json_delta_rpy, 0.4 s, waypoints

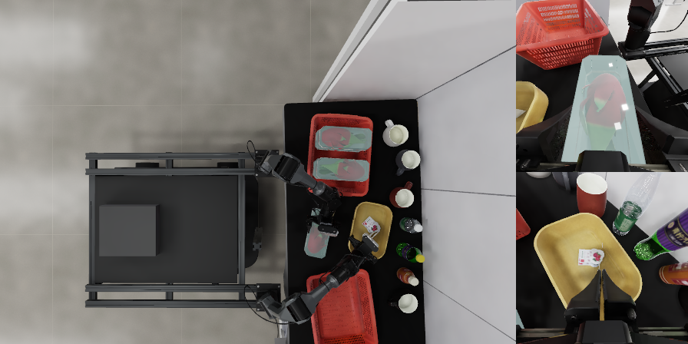R 423 -32 100, 55 36 -76, 69 -71 16, 0. L 213 3 90, -17 -72 -68, -98 21 2, 84. Camera -14 244 2011, -2 1 -100, 100 -1 -2

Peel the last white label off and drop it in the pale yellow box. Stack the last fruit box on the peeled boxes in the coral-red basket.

{"right": {"position": {"x": -0.1, "y": 0.0, "z": -0.5}, "grip": 0.40}, "left": {"position": {"x": 0.1, "y": 0.1, "z": 0.0}, "grip": 0.76}}
